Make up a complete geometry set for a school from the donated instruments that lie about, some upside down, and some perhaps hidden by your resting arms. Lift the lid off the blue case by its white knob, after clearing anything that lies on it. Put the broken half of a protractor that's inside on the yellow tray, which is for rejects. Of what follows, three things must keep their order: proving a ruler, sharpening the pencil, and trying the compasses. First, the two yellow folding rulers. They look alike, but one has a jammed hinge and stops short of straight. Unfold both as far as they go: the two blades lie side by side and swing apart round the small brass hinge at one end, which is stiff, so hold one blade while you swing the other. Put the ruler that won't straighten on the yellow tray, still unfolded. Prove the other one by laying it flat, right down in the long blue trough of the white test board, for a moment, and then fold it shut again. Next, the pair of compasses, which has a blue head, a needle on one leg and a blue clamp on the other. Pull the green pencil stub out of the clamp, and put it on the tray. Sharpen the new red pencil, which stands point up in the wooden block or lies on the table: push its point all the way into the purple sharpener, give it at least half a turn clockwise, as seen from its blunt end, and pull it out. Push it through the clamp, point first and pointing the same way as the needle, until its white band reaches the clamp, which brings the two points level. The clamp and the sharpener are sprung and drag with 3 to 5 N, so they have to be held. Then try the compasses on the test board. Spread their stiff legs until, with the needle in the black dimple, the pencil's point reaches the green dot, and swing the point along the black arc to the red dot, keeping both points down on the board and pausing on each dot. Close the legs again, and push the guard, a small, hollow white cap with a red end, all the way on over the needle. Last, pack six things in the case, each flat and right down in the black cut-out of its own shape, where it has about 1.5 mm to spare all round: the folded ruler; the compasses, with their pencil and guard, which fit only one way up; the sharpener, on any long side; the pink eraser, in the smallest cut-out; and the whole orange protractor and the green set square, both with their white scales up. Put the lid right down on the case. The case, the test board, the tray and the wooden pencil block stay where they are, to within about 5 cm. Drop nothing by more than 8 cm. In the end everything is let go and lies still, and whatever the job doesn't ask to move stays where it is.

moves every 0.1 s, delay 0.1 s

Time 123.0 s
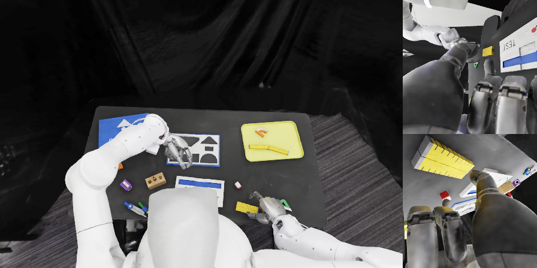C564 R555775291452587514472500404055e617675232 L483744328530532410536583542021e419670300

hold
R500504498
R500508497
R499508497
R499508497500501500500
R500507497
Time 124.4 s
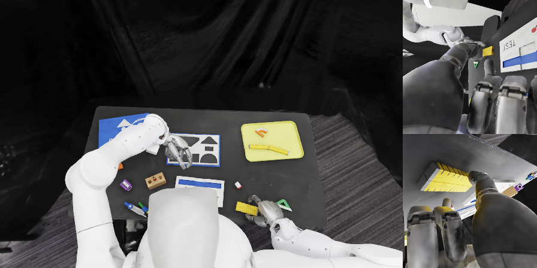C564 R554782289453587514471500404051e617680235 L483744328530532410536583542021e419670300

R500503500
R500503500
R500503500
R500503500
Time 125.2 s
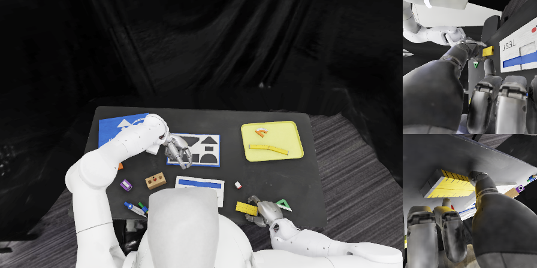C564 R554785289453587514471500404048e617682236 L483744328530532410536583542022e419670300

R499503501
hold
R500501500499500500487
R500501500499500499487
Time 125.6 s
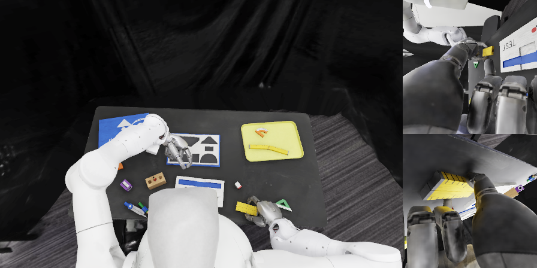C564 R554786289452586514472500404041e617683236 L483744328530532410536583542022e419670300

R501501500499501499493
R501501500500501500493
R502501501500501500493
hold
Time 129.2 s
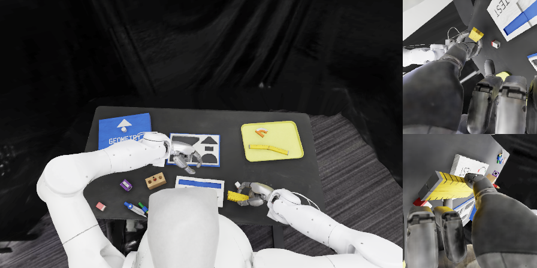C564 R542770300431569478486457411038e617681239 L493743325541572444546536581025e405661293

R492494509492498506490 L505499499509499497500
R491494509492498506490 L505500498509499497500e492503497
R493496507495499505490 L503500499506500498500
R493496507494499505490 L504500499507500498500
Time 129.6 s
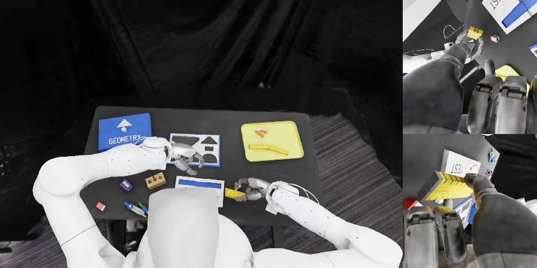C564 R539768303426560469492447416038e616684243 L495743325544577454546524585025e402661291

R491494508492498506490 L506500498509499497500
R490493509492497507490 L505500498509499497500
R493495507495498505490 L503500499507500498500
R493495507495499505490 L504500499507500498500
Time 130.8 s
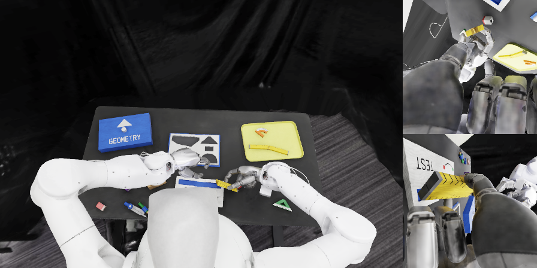C564 R529762312419528448514423437038e609694257 L501743323553583485546487588025e401662291

R494496506495499504500 L503500498506500498500
R494496506495499504500 L503500498505500498500
R494496505496499504500 L503500499505500498500
R496497504496499503500 L503500499505500499500
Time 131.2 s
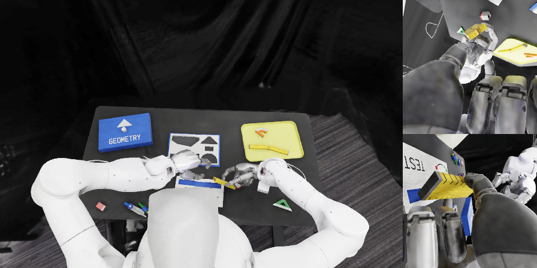C564 R527761314418519445519420444038e607696261 L503743322556583492545478586025e401662291

R496497504496499503500 L503500499504500499500
R497497503498499503500 L502500500503500499500
R497497503498499502500
R497497503497499502500
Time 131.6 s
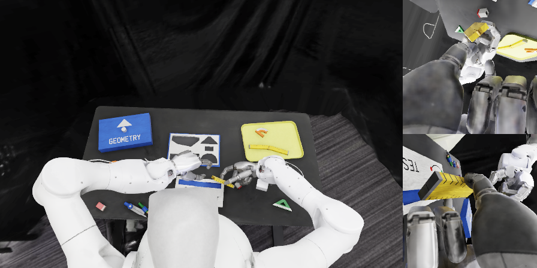C564 R525760316419513443523418448038e605698264 L504743322557582497545473585025e402663292

R497498503498500502500
R497498502498500502500
R497498502498499502500e497498507
R498498502498499502500e497497508
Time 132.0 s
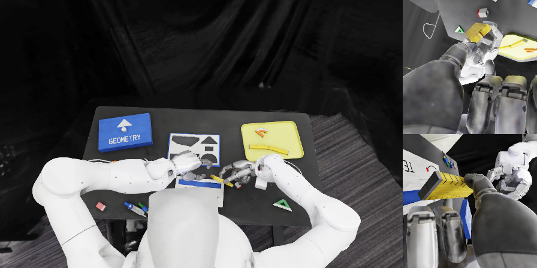C564 R524759317419509442525417451038e603699265 L504743322557582497545473585025e402663292

R498497503498500502500
R497498503498500502500
R497498502
R498498502498499502500
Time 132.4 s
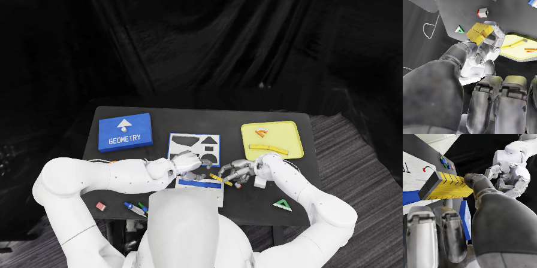C564 R523759318419506442527416454038e602698268 L504743322557582497545473585025e402663292

R498498502497499502500
R497497502
R498498503498500502500
R499498502
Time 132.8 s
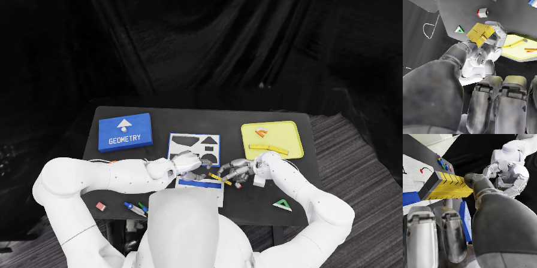C564 R522758318419502441529415457038e601699269 L504743322557582497545473585025e402663292

hold
hold
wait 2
L503505500500500500494
L506510499500500500494
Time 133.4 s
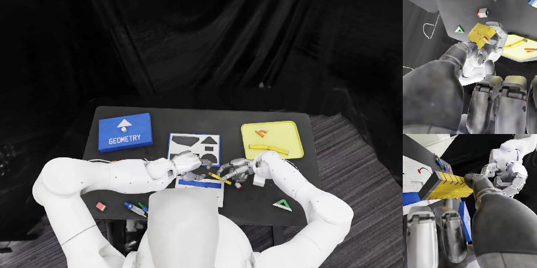C564 R522758319419501441530415457038e600699270 L504744322557582497545473585025e402663292

L507511499
L505508500
L505507500
L505508500
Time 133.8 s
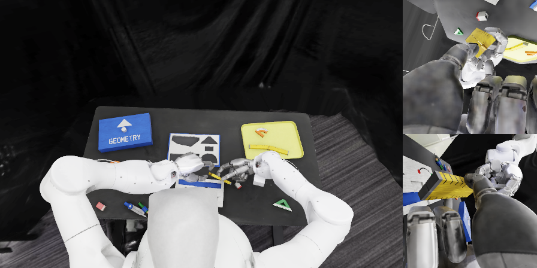C564 R522758319419501441530415457038e600699270 L506748322557582497545473585022e405666294

L505508499499499499500
L505506500
L504506500
L503504500
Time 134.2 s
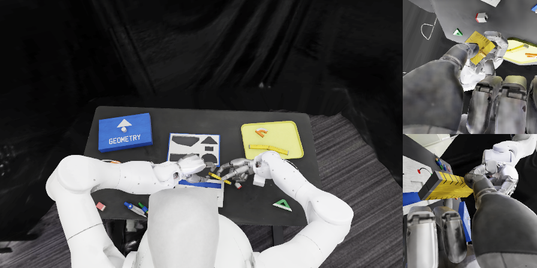C564 R522758319419501441530415457038e600699270 L509751322557582496544473586022e407668295

L502504500
L503504500
L503504500
L502504501
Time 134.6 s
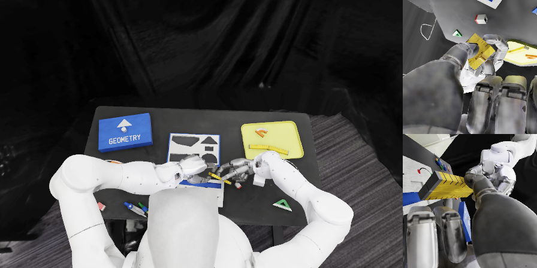C564 R522758319419501441531415457038e600699270 L510753322557582496544473586022e409670296

L502503500
L503503500
L502503500
L502502500
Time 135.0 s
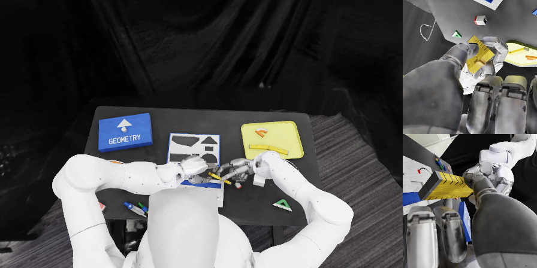C564 R522758319419501441531415457038e600699270 L511754322557582496544473586022e410671297

L502502501
L502503500
L502503500
hold
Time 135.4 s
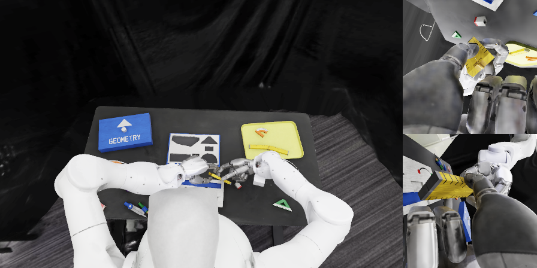C564 R522758319419501441531415457038e600699270 L512755322557582496544473586022e411672297

L501501500500500500493e497505499
L502501500500500500493e498506499
L502502500
L502502500
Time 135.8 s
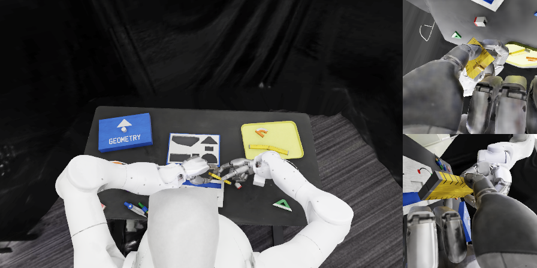C564 R522758319419501441531415457038e600699270 L512756322557582496544473586014e411674297

L502502500
L502501500500500500487
L501500500500500500487
L500500500500500500493
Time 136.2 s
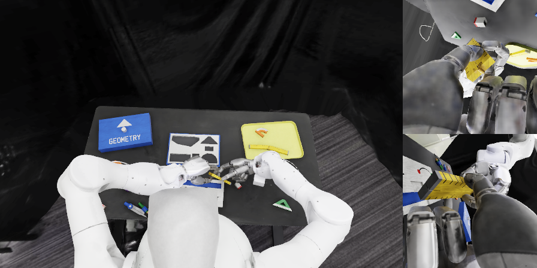C564 R522758319419501441531415457038e600699270 L513757321557582496544473586009e411674297

L500500500500500500493
L500500500500500500494
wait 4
R500500500500500500517
R500500500500500500517
R500500500500500500508
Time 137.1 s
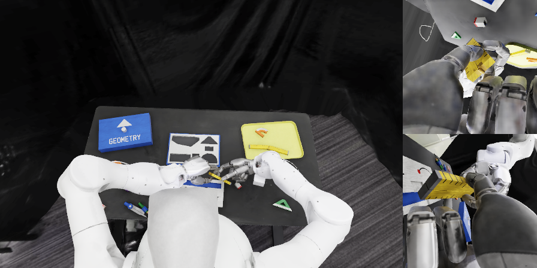C564 R522758319419501441531415457045e600699270 L513757321557582496544473586009e411674297

hold
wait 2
R504500504
R509500507
R511500507
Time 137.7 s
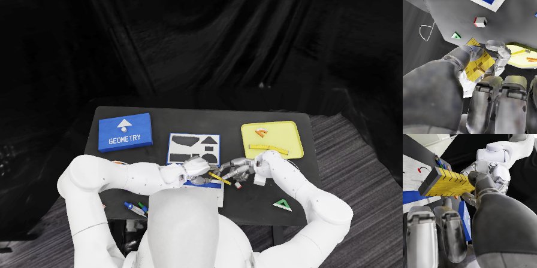C564 R523758320419500441530415458049e600699270 L513757321557582496544473586009e411674297

R511500507
R509498508503500497500
R507496510506501494500
R506496508505501495500
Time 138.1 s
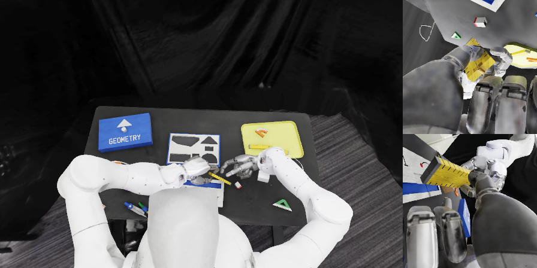C564 R527757323419505441528415455049e600698271 L513757321557582496544473586009e411674297

R500495504506502493476e507485499 L495497504494498504494
R495494503509503490476e510482495 L491495507488496507494
R497495502506502493492 L494495505492498504494
R497495502506501493500 L493496504492498505494
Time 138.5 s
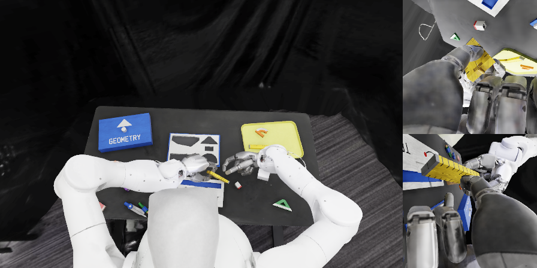C564 R527755325419520445517418445026e603693269 L511756323553584489542485589009e410671297

R494494503509502491500 L490495506488496507494
R496495502506502494500 L494495506492497504494
R497495501506502494500 L494496505492498504494
R496495502508502492500 L492496505489497506494
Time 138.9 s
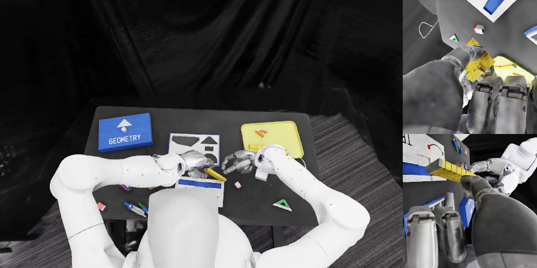C564 R525753326420534450507423437026e606690267 L507754325547586479539501592009e409668296

R497495502506502493500 L493495505491497505494
R496495502506501493500 L494496505493498505494
R496496502506501493500 L494496505492498505494
R496496502505502494500 L494496505492497504494
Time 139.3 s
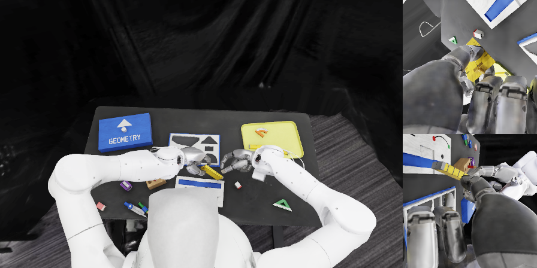C564 R523751327424547456498430429026e607687265 L504752327541586469534517592009e408666296

R497496502505502495500 L495497504494497503494
R498497501505501496500 L496497503495498503494
R498497501504501496500 L496497503494499504494
R498497501503501496500 L496498503495499503494
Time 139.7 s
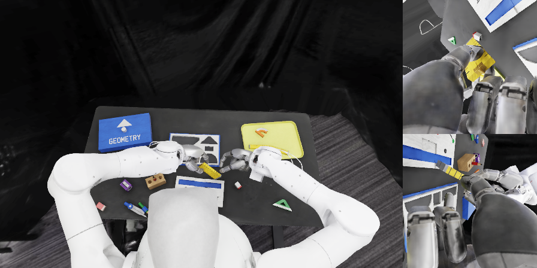C564 R521749327427556461492436424026e608686264 L502751328538584461530528591009e409664295

R498497501503501496500 L497498503496498502494
R498498501503501496500e500492502 L497498503496498503494
R498498501503501497500e500492503 L497498502496499502494
R498498501503500498500 L498498502497499501494
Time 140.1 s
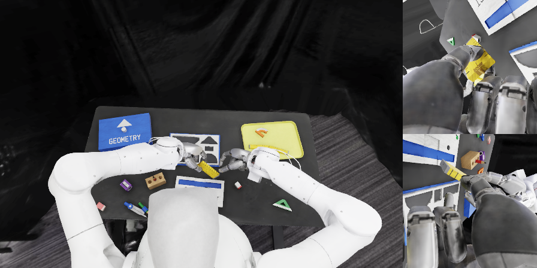C564 R521748328429561465487440421026e608684264 L500750329535583456527536589009e410663296

R499499501502500498500 L499498501497499501494
R499499501502501498500 L498499501497499502494
R499498501502501497500 L498499502497499502494
R499498501502500497500 L498498502497499502494
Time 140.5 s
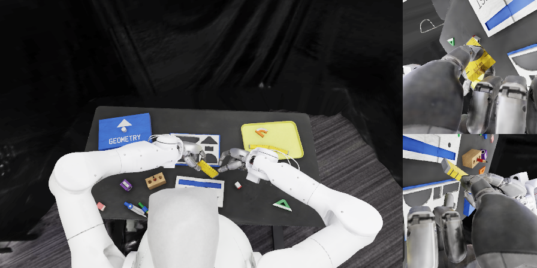C564 R520747328431565468484443419026e608683265 L499750330534581453525541588009e410663296

R498498501503500498500 L498498502497499502494
R498498501503501498500e500492502 L498498502497499502494
R499499501502501498500e500491503 L498498502497499502494
R498498501502501498500 L498499502497499501494
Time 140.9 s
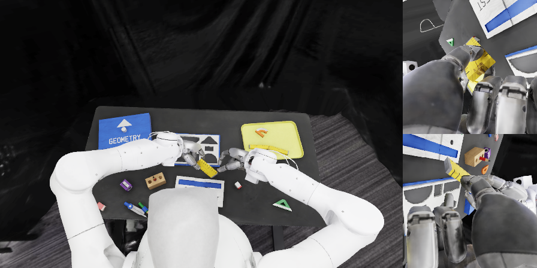C564 R519747328433568471482447417026e608681265 L498749331532580450522545586009e411663296

R498498500502501497500 L498499502497499501494
R499498500502500498500 L498499501497500501494
hold
hold
